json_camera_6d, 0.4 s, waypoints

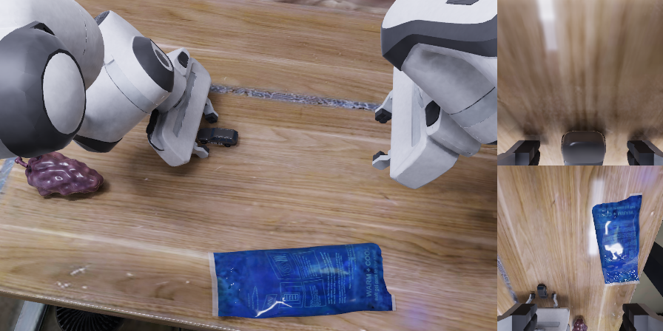R 179 -39 817, -49 43 75, -16 81 -57, 65. L -75 -58 1103, 57 55 61, 17 -81 56, 65. Camera 884, 0 -58 -82
{"right": {"position": [0.179, -0.039, 0.817], "rotation": [0.855, 0.401, 0.329, -0.159, 0.807, -0.569], "gripper": 0.065}, "left": {"position": [-0.075, -0.058, 1.103], "rotation": [-0.802, 0.219, 0.555, 0.169, -0.808, 0.564], "gripper": 0.065}}

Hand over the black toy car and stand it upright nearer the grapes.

{"right": {"position": [0.179, -0.039, 0.817], "rotation": [0.853, 0.402, 0.331, -0.157, 0.805, -0.572], "gripper": 0.064}, "left": {"position": [-0.077, -0.057, 1.100], "rotation": [-0.809, 0.217, 0.547, 0.169, -0.804, 0.570], "gripper": 0.065}}
